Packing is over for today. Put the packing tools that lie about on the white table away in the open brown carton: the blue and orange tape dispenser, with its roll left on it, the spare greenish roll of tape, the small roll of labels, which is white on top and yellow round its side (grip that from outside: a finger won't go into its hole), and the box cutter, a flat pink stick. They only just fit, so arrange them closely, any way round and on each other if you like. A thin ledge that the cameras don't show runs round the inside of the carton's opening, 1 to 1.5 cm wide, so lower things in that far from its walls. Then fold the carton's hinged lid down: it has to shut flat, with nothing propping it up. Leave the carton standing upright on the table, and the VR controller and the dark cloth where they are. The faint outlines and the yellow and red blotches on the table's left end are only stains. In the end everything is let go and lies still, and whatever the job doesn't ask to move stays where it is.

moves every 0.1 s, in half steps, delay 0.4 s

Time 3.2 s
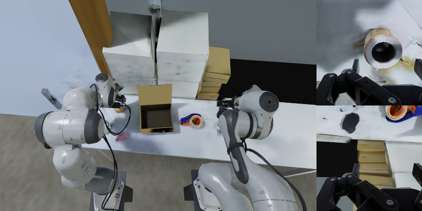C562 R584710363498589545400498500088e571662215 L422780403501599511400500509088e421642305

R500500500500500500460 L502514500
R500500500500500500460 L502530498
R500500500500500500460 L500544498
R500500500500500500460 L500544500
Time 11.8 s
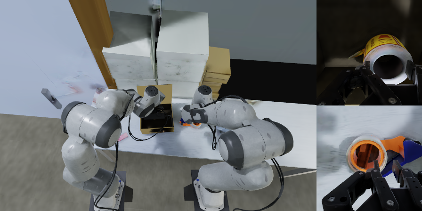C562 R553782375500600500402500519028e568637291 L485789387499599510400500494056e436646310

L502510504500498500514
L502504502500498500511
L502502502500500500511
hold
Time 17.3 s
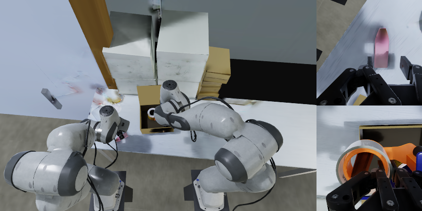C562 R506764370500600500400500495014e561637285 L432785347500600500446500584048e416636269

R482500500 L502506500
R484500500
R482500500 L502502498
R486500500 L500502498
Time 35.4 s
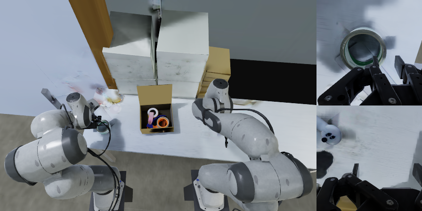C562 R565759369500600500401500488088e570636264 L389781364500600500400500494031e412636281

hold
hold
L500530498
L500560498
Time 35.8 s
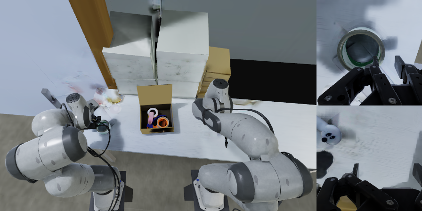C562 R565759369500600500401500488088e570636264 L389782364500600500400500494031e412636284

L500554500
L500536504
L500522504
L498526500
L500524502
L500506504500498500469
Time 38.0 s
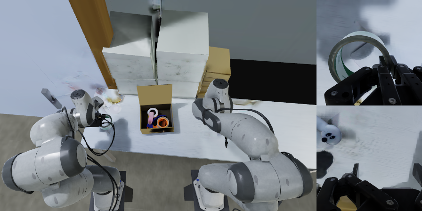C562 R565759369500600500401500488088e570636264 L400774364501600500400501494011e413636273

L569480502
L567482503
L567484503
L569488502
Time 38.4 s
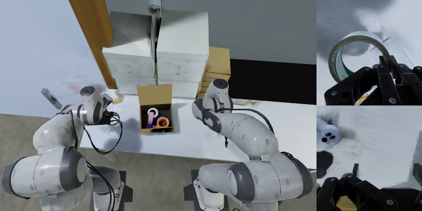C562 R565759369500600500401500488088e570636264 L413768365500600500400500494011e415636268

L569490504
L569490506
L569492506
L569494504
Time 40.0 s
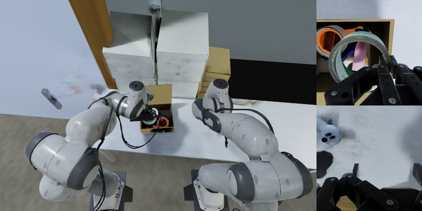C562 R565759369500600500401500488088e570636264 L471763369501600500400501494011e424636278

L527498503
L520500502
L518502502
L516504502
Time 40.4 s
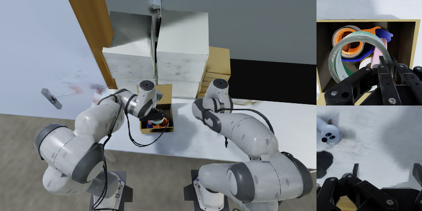C562 R565759369500600500401500488088e570636264 L483764370501600500400501494011e428636284

L514502502
L514502502
L514500502
L512500503
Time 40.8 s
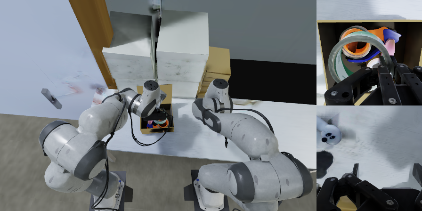C562 R565759369500600500401500488088e570636264 L487764370501600499400501494011e429637286

L506500501
hold
hold
hold
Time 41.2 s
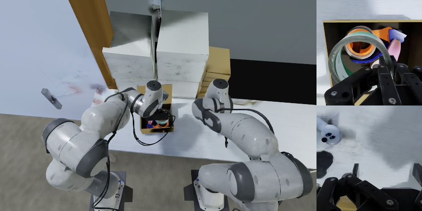C562 R565759369500600500401500488088e570636264 L490765370501600500400501494011e430637288

L502526502
L502550502
L502552500
L500536502
L498524500
L498530500
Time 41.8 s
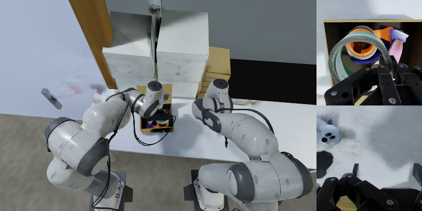C562 R565759369500600500401500488088e570636264 L491768370500600499400500494011e431638289

L500528502
L500512502
L498508500
L498512500
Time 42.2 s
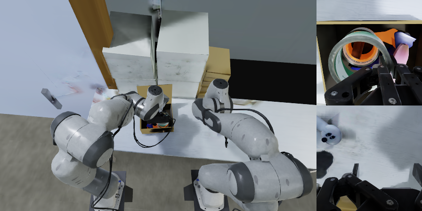C562 R565759369500600500401500488088e570636264 L491776370500600499400500494011e433640295

L498516500
L500516502
L500512502
L500508500
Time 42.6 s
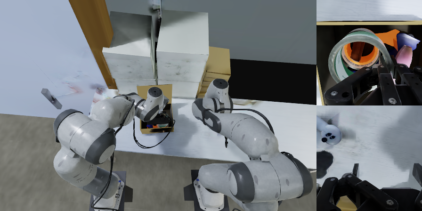C562 R565759369500600500401500488088e570636264 L491780370500600500400500494011e434641298

L498504500500500500514
L498500500500500500512
L498500500500500500512
hold
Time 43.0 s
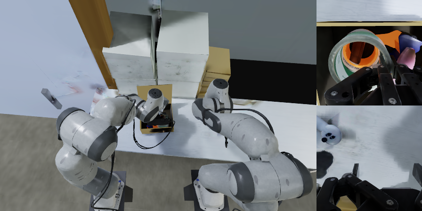C562 R565759369500600500401500488088e570636264 L491783370501600500400501494011e435641300

hold
hold
L500492500
L500484500
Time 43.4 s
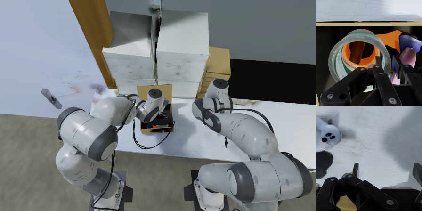C562 R565759369500600500401500488088e570636264 L491783370501600500400501493024e435641300

L498450502
L498422502
L492400521504500502500
L488400538508500501500
L484408554512500503500
L482410558512500503500
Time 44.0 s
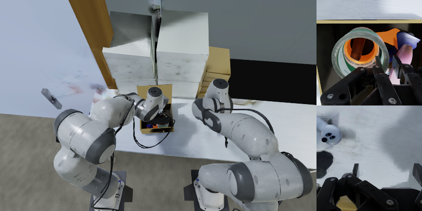C562 R565759369500600500401500488088e570636264 L491777371501600500400501494024e434640296

L482410558514500502500
L480410559514500502500
L481416563514500502500
L482422568512500503500
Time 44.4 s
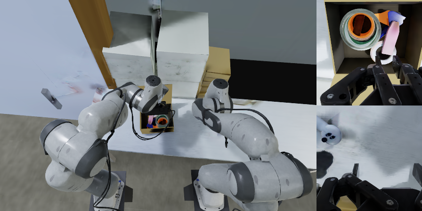C562 R565759369500600500401500488088e570636264 L489756380500600508400501494024e429637286

L486442568510500501500
L489458564508500501500
L492480557506500501500
L494488551
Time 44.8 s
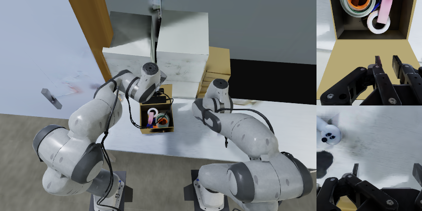C562 R565759369500600500401500488088e570636264 L485737393499598519400501494024e427636283

L495494543502500502500
L497496525
L498500516
L498504518
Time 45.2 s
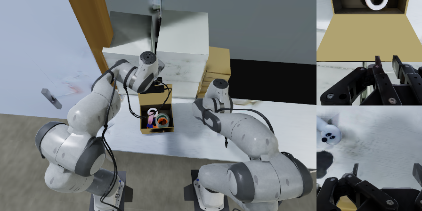C562 R565759369500600500401500488088e570636264 L483729406499597525400501494024e427637287

L497506525
L498506520
L500502514
L500500514
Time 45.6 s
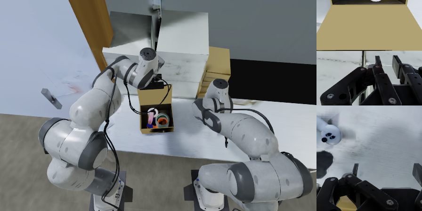C562 R565759369500600500401500488088e570636264 L482729411499597526400500494024e428638291

L498502516
L498504516
L499502510
L498500504
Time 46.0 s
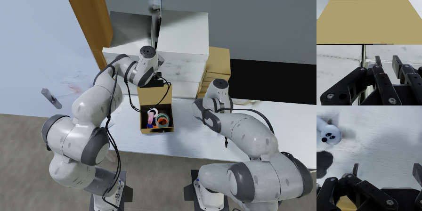C562 R565759369500600500401500488088e570636264 L482729414499597526400500494024e429639294

hold
hold
L500518496
L499536490
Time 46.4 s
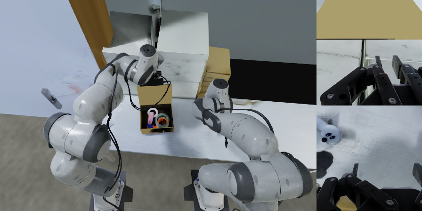C562 R565759369500600500401500488088e570636264 L482730417499597526400500494024e429639296

L502546482
L503540473
L503512459498500500500
L502492447496500498500
L503484435490498499500
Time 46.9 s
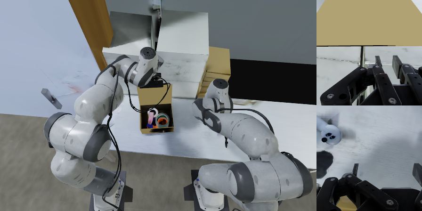C562 R565759369500600500401500488088e570636264 L482735415498597525400500494024e429639296

L502494425486500500500
L505498433486500500500
L505502435488500497500
L505508433486500498500
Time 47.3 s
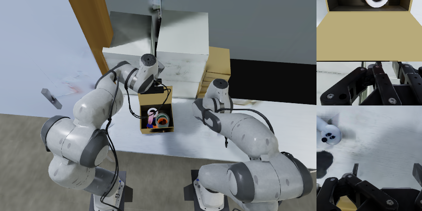C562 R565759369500600500401500488088e570636264 L482737407499597523400500494024e429638292

L504518429484500498500
L503522433486500500500
L503530437488500499500
L505534439488500497500
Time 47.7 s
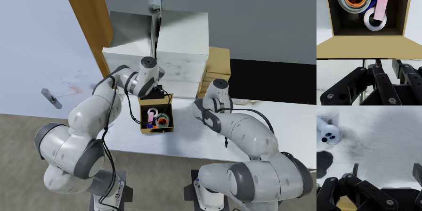C562 R565759369500600500401500488088e570636264 L483737392499599513400500493024e427637285

L504540443492500499500
L504544447
L504546447
L503550453
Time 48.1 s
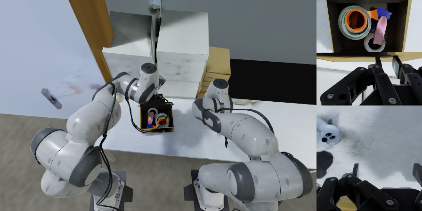C562 R565759369500600500401500488088e570636264 L484742379500600503400500494024e426636280

L501552460
L504558465
L505558469
L502536484
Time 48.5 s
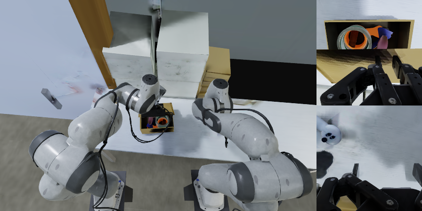C562 R565759369500600500401500488088e570636264 L485752368500600500400500494024e426636277

L501532490
L501532492
L503540490
L503530494
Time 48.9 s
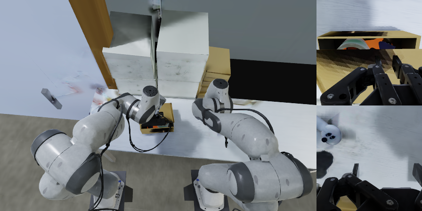C562 R565759369500600500401500488088e570636264 L485763361500600500400500494024e426636278

L502520496
L500518498
L500518498
L500516500
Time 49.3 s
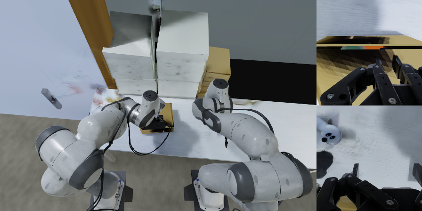C562 R565759369500600500401500488088e570636264 L485770359500600500400500494024e428636281

L500514498
L502516498
L502514498
L500508500
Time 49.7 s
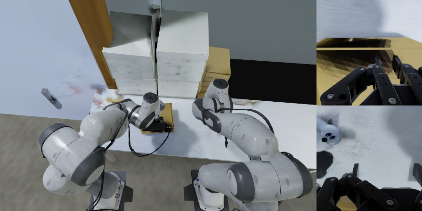C562 R565759369500600500401500488088e570636264 L485773358500600500400500494024e429637283

L500504500
L500504500
L500504500
L500504500
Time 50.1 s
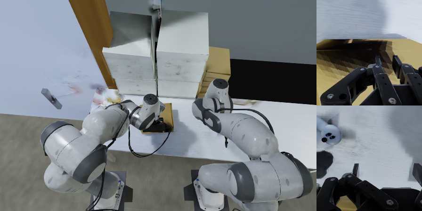C562 R565759369500600500401500488088e570636264 L485775358500600500400500494024e430637284

L500504500
L500504500
L500504500
L500482500500500500540
L500458500500500500540
L486420502498500500540
L474398501498500500540
L450400504498500500540
L436412503498500500532
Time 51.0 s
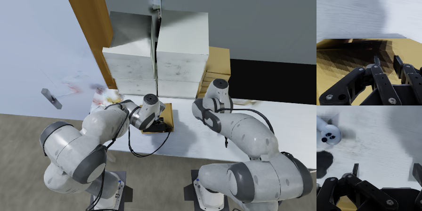C562 R565759369500600500401500488088e570636264 L486774358500600501400500494032e429637282

L428428504498500498523
L432432504500500498514
L464462500
L490490497
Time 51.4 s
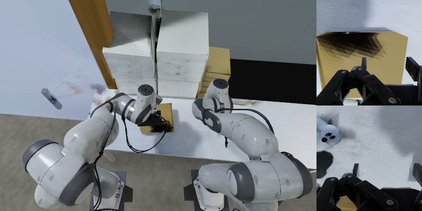C562 R565759369500600500401500488088e570636264 L478754359500600500400500494070e422636268

L504508498
hold
hold
hold
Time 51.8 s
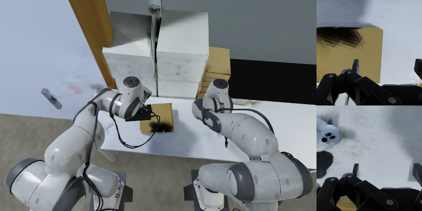C562 R565759369500600500401500488088e570636264 L467743360501600500400501493088e417637258

hold
hold
hold
hold
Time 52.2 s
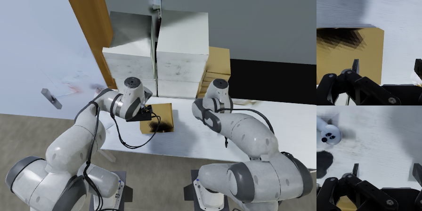C562 R565759369500600500401500488088e570636264 L468744360501600500400501494088e417637259

hold
hold
hold
hold
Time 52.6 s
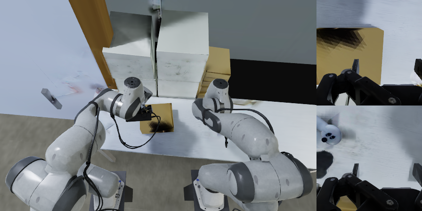C562 R565759369500600500401500488088e570636264 L468744360501600500400501493088e417637259

hold
hold
hold
hold
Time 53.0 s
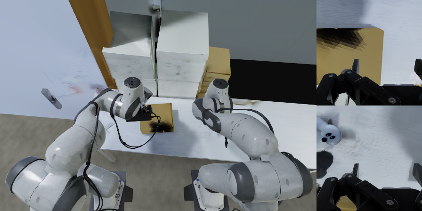C562 R565759369500600500401500488088e570636264 L468744360501600500400501493088e417637259

hold
hold
hold
hold
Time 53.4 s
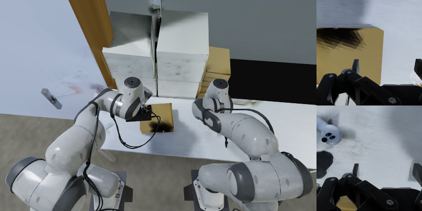C562 R565759369500600500401500488088e570636264 L468744360501600500400501493088e417637259

done
